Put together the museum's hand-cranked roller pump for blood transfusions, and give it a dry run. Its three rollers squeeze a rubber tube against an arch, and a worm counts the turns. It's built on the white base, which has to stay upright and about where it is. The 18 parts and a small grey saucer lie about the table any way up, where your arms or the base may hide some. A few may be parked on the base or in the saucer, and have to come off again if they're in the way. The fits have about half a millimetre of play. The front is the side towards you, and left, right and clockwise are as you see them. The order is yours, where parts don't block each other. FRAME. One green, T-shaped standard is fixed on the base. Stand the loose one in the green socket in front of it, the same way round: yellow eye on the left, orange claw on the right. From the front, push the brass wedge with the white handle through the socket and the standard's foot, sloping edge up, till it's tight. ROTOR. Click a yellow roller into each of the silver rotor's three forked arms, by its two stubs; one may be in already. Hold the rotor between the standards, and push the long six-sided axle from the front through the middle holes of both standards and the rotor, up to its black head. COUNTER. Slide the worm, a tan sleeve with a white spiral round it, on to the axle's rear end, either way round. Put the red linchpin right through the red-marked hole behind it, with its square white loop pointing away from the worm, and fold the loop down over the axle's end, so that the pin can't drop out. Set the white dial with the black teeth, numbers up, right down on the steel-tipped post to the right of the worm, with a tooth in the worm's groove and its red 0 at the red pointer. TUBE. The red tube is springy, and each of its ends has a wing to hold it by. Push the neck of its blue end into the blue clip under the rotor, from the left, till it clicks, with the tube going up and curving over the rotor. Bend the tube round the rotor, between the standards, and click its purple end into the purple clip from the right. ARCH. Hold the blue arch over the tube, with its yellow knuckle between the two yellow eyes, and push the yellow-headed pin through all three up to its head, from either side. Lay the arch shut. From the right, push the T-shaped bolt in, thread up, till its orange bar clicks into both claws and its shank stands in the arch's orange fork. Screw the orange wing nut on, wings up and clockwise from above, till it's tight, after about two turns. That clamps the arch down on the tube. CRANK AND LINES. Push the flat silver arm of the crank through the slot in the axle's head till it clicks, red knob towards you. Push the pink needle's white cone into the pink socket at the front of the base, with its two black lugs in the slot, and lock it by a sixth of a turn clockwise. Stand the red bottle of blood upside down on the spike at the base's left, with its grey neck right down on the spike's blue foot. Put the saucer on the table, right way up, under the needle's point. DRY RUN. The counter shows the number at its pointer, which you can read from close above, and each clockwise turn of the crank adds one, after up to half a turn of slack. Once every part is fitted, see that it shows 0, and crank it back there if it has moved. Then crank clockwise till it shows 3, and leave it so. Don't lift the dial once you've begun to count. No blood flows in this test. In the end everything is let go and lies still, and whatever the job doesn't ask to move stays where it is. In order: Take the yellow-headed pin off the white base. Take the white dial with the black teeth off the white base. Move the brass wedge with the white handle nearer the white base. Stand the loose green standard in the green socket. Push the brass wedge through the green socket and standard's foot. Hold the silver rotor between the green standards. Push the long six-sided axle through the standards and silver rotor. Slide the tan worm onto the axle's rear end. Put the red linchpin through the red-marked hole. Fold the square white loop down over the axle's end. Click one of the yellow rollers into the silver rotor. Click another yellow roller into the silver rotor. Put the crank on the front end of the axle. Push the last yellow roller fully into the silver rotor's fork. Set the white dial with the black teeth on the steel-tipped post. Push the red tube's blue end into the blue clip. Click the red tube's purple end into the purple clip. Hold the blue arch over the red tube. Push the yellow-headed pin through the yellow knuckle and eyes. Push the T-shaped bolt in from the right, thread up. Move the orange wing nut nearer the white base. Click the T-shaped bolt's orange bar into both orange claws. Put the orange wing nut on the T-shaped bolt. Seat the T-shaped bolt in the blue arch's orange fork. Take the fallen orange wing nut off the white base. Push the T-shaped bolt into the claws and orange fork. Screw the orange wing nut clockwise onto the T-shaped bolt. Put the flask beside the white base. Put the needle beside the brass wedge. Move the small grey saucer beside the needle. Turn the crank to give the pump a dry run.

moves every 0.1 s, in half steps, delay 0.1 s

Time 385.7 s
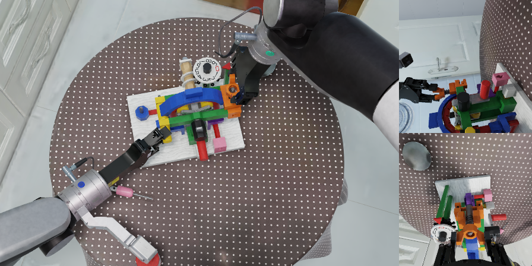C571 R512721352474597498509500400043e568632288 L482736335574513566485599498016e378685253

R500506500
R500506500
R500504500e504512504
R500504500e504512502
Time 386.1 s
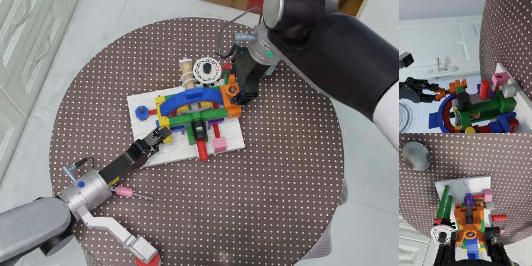C571 R512721352474597498509501400043e568632288 L482736335574513566485599498016e378685253

R500504498
R502504498
R502504498
R502504498
R500504498
R500504498
R502504498498508498490
R502504498500516496490
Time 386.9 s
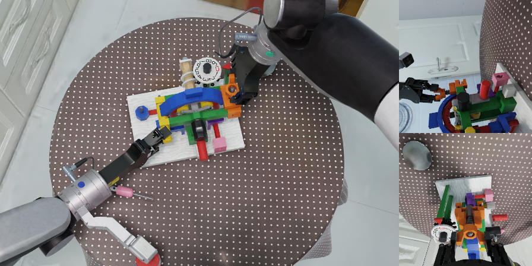C571 R512721352474597499508500400043e569633288 L482736335574513566485599498016e378685253

R500504498500522496490
R502504498500528498490
R502504498500532500490
R502504498500534500490
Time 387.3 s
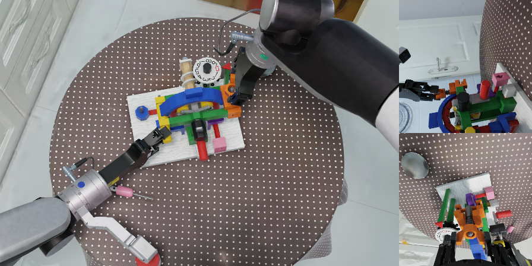C571 R512721352476597503489500401043e570632287 L482736335574513566485599498016e378685253

R502504498500534500490
R502504496500534500490
R502504496500536500490
R500504496500536500490
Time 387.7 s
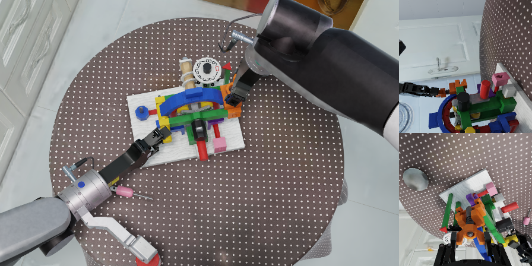C571 R512721352478597509464501407043e573633287 L482736335574513566485599497016e378685253

R498504496500534500490
R498504496500534500490
R498504498500534502490e506506500
R500504498498534502490e500494498
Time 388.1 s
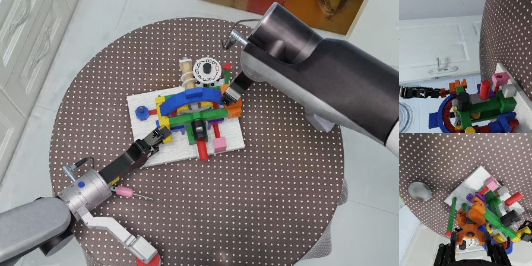C571 R512721352481597515441501420043e577637287 L482736335574513566485599498016e378685253

R502504498500534498490
R500504498500534498490
R498504496500534500490e486474499
R500504498500534500490e480462497
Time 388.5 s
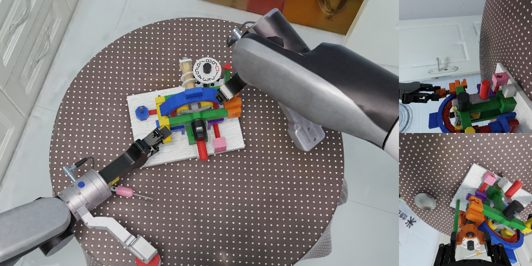C571 R512721351484597520421500438043e576636286 L482736336574513566485599498016e378685253

R502504498502534496490
R502504498502534498490
R500504498500534498490
R500504498500534498490
